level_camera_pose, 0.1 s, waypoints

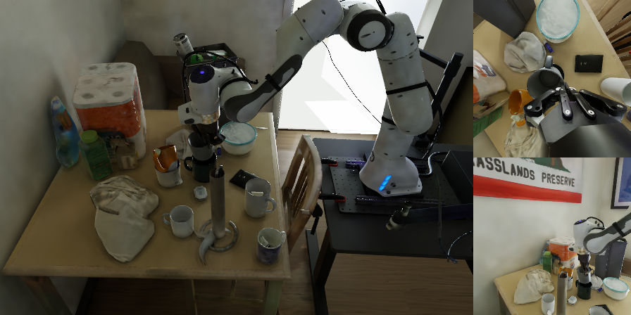R -78 814 989, 2 96 27, 84 13 -53, 5. Camera 1000, 2 66 75, 100 -2 0
R480703497502596527584513447005

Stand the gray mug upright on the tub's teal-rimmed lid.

R486697505503598522566514427000
